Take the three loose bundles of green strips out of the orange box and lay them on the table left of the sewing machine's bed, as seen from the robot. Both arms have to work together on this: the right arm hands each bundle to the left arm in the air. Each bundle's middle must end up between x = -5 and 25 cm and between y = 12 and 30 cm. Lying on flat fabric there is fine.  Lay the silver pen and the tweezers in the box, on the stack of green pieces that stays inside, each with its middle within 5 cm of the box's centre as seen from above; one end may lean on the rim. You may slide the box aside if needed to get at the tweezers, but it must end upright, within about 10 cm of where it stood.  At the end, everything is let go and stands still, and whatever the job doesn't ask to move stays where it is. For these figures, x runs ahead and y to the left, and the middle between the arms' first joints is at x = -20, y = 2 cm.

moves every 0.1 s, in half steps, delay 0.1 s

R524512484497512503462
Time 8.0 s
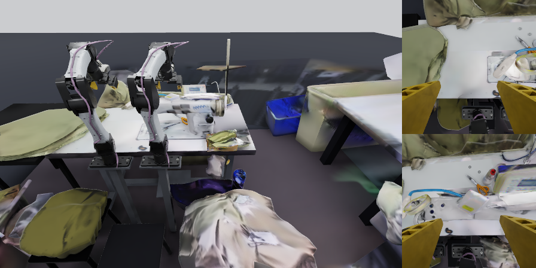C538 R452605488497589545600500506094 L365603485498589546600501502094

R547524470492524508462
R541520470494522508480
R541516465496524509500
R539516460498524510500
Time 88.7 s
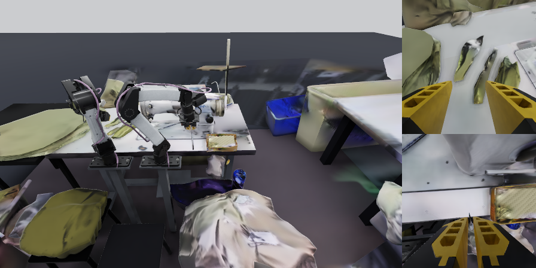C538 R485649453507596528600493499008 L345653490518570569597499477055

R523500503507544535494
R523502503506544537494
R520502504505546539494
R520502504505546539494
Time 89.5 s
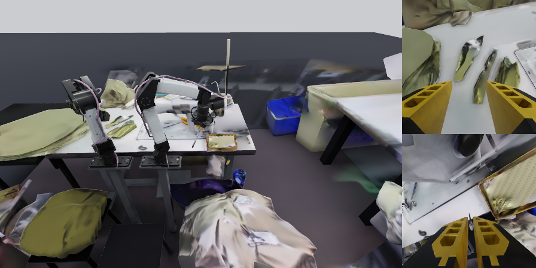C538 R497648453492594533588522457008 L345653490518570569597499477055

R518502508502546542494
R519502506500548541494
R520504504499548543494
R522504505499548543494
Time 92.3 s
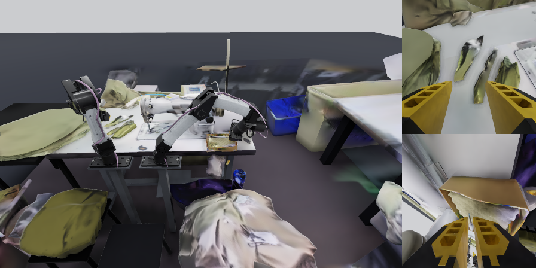C538 R537665455469584544484541410008 L345653490518570569597499477055

R482514501500502515494
R482514501500502515494
R480516500500502515494
R480514500498502514494
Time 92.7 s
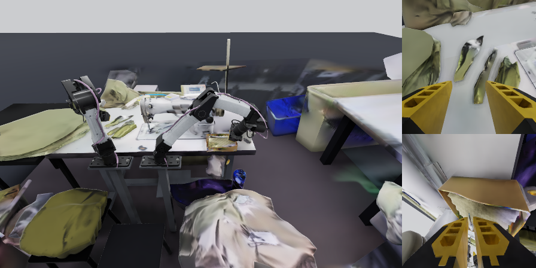C538 R536666455467583544483541410008 L345653490518570569597499477055

R487508501498502510494
R489504500499502506494
R494502499
R496502500
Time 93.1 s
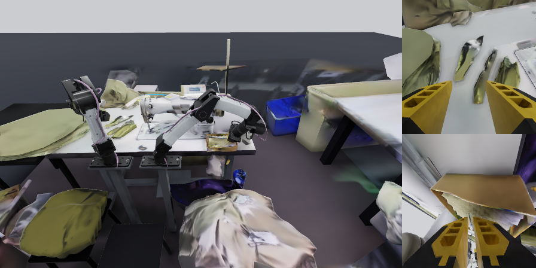C538 R535667455464582544481540410008 L345653490518570569597499477055

R496502500
R496502498
hold
hold
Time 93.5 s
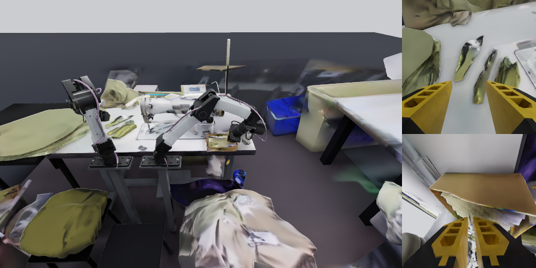C538 R535667455464582544481540410008 L345653490518570569597499477055

hold
hold
R500500500501500498530
R500500500501500498530
R502498501501500498521
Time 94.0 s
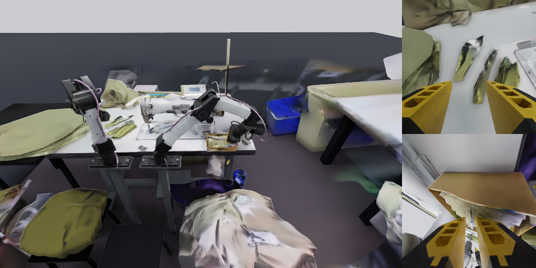C538 R534667455462582544480539410036 L345653490518570569597499477055

R506496501
R508496501
R508496501
R508496501
R506496501
R510464496497502488500
R512432492494504478500
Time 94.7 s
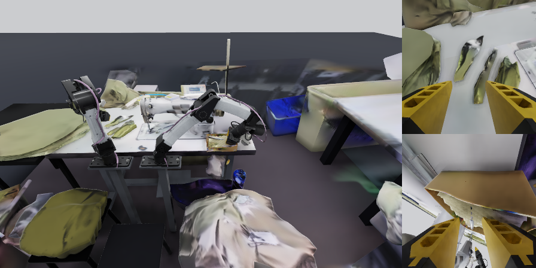C538 R534668455463582544480539410036 L345653490518570569597499477055

R494408498496498468500
R477392503497488462500
R447400512496480464500
R431420519497472466500
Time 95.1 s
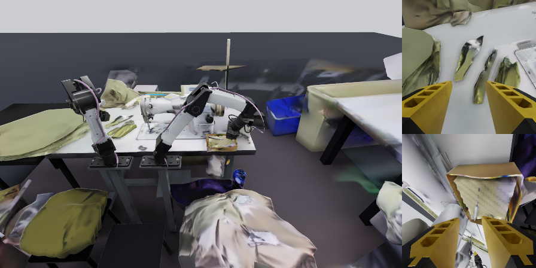C538 R532652455476586545486542410036 L345653490518570569597499477055

R416438525495466470500
R416442525497464471500
R419440522497464471500
R422438521498464469500
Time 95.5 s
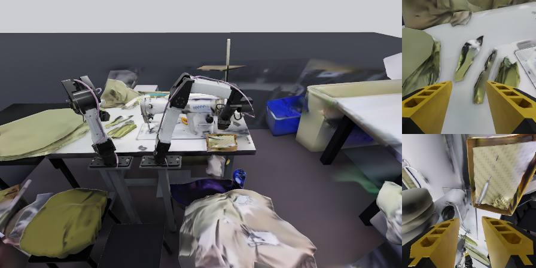C538 R518642459480589542505543410036 L345653490518570569597499477055

R420440520498464469500
R418440519497464471500
R419440518495464470500
R419442518495466470500
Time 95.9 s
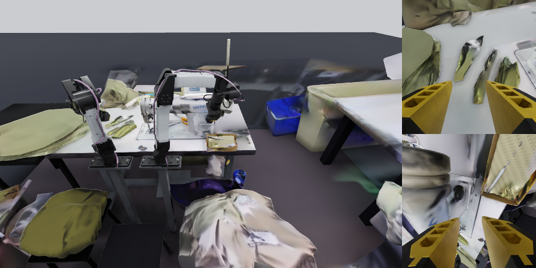C538 R506631464487590541526543413036 L345653490518570569597499477055

R417446517494466467500
R419450518494468467500
R422456519494468467500
R429462520492472468500
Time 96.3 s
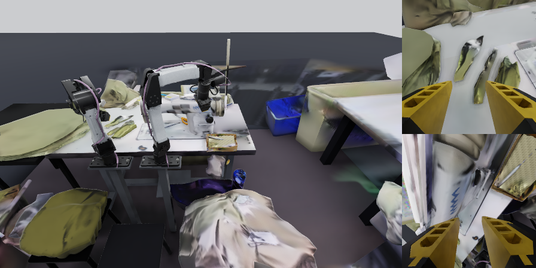C538 R492621469494592540548537421036 L345653490518570569597499477055

R451478512492482477500
R454482515490484476500
R454480522491482475500
R460480522493484475500
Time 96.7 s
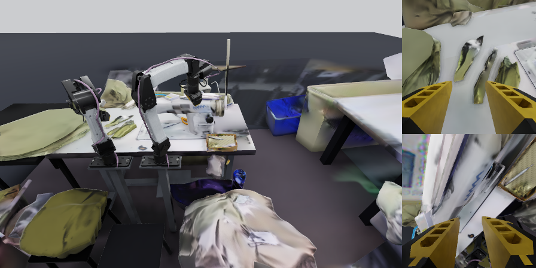C538 R482617473497593536562530427036 L345653490518570569597499477055

R458474528496484472500
R458470532498484469500
R465472531499486471500
R465472537499486471500
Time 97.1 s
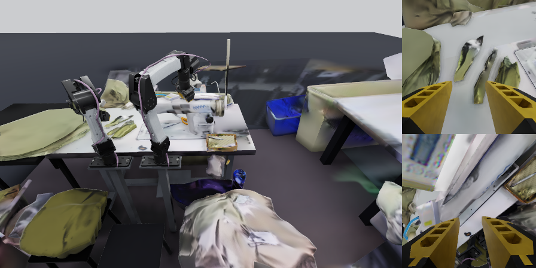C538 R471615478500594533574522437036 L345653490518570569597499477055

R466472540500488470500
R468476539499488471500
R466484544499486471500
R466488549498488469500
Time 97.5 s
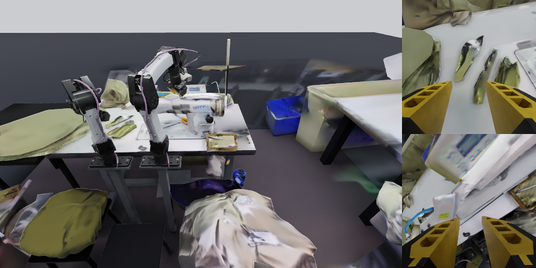C538 R463612484506594533582514445036 L345653490518570569597499477055

R470490546499488471500
R467486553502488470500
R468484556504488469500
R468484554504488471500
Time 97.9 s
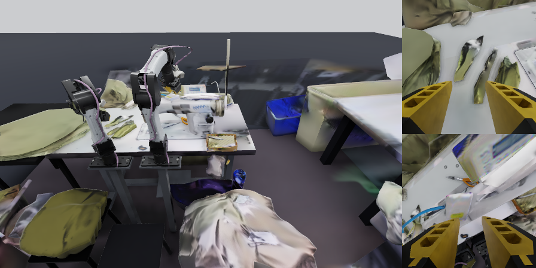C538 R455611490512594532589504455036 L345653490518570569597499477055

R475490565503488473500
R486494574503490473500
R493496569503492477500
R493508573500488478500
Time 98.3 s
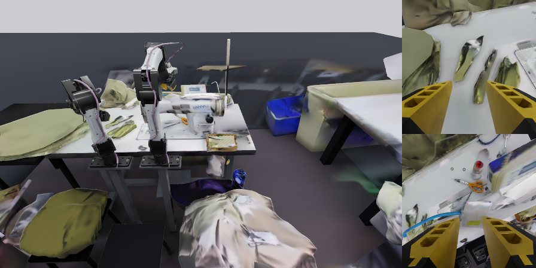C538 R449612500517593532593495463036 L345653490518570569597499477055

R493514577498484480500
R494512571499482482500
R492528570494480484500
R493540567490480487500
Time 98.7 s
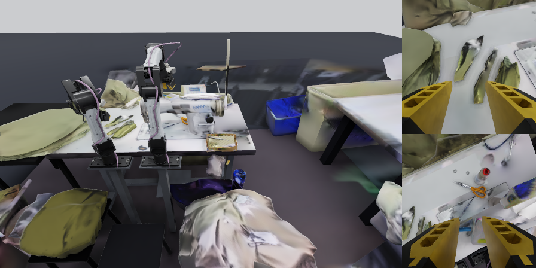C538 R447616509519594529595490470036 L345653490518570569597499477055

R495534559492482488500
R494550554489484491500
R493560547487486495500
R493552543489488495500
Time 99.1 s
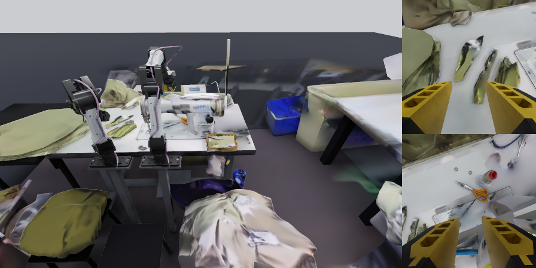C538 R447624516519596522596486477036 L345653490518570569597499477055

R494562541487490499500
R496568540485490500500
R499558534488492502500
R501566529486492503500
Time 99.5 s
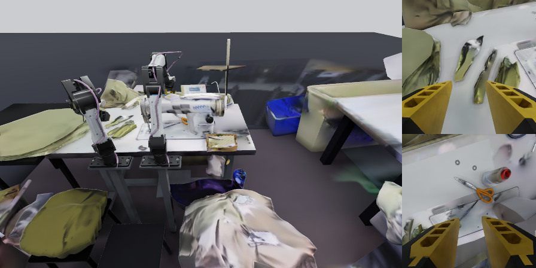C538 R445634520516598513597486482036 L345653490518570569597499477055

R504564521485492505500
R507562518487492505500
R506546518492492503500
R503538512493494501500
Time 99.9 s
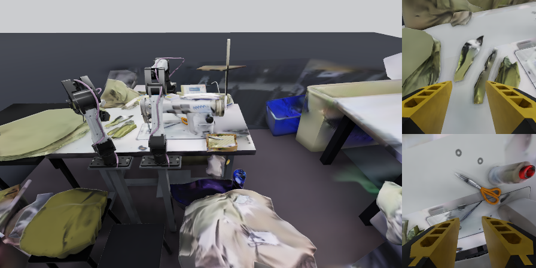C538 R445643522512599505598489484036 L345653490518570569597499477055

R503536508493494501500
R504540506491496501500
R507542505491496501500
R505540504494496499500
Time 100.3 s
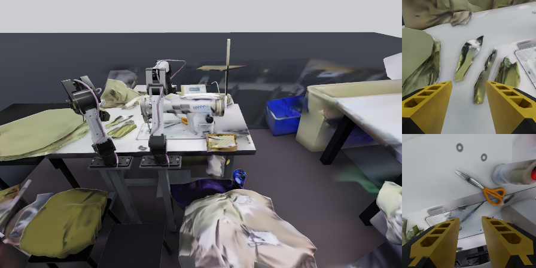C538 R445647522510600501598491485036 L345653490518570569597499477055

R506536502494496499500
R506536502492496499500
R506536502492496499500
R506536502492496499500
